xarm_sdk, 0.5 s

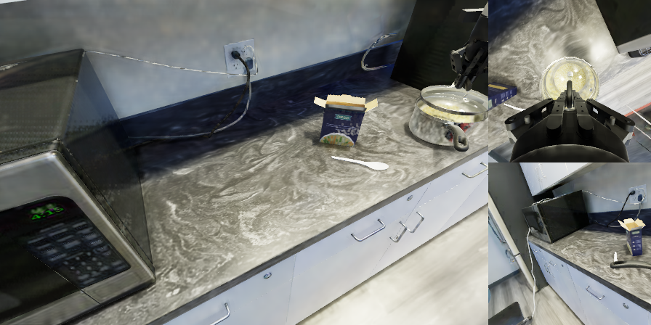R 625 -336 178, 0 1 -100, -59 -80 0, 12. Camera 341 467 492, 68 -30 -67, -47 -88 -8
arm.set_servo_cartesian([624.9, -336.0, 178.0, -179.8, 0.4, -36.5])
arm.set_gripper_position(119)

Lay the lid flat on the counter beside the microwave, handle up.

arm.set_servo_cartesian([625.1, -332.1, 181.0, -179.8, 0.2, -36.4])
arm.set_gripper_position(0)
